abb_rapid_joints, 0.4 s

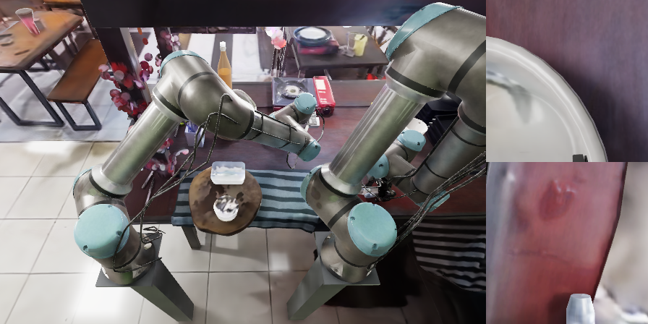R joints 31 -71 148 -167 -90 21, 280 -541 24, 0 -1 -100, 98 18 0, 66. L joints 29 -39 80 -141 -72 -149, 561 -239 52, 35 0 -94, -94 0 -35, 3. Camera -265 -13 901, 63 0 -78, -1 -100 0
T_ROB_R: MoveAbsJ [31.0,-70.9,148.1,-167.3,-90.4,20.8], vmax, fine, tool0;
T_ROB_R: g_MoveTo 66.4;
T_ROB_L: MoveAbsJ [29.1,-39.4,80.2,-141.4,-72.5,-148.9], vmax, fine, tool0;
T_ROB_L: g_MoveTo 3.2;

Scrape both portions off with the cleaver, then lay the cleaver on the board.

T_ROB_R: MoveAbsJ [30.3,-68.9,148.5,-169.6,-89.9,20.1], vmax, fine, tool0;
T_ROB_R: g_MoveTo 26.0;
T_ROB_L: g_MoveTo 0.0;
